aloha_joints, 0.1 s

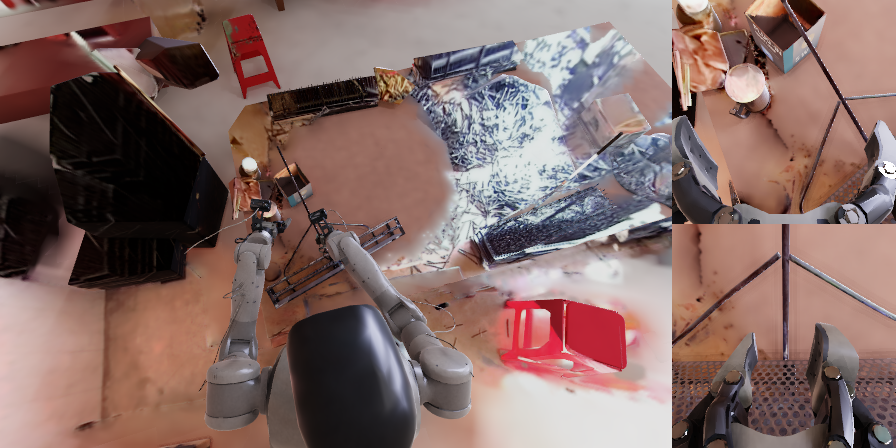R joints -60 -90 51 -76 -71 14 67, 524 52 150, 50 31 -81, 43 -90 -8, 44. L joints 80 -77 -83 -105 73 2 -60, 556 234 274, 80 -12 -58, -14 -99 1, 126. Camera 75 -3 1349, 38 0 -93, -4 -100 -2
[1.389, -1.349, -1.451, -1.828, 1.275, 0.034, -1.047, 1.00, -1.053, -1.574, 0.889, -1.323, -1.245, 0.247, 1.162, 0.35]

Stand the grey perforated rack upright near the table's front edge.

[1.389, -1.349, -1.451, -1.828, 1.275, 0.034, -1.047, 1.00, -1.040, -1.591, 0.889, -1.263, -1.240, 0.238, 1.142, 0.30]
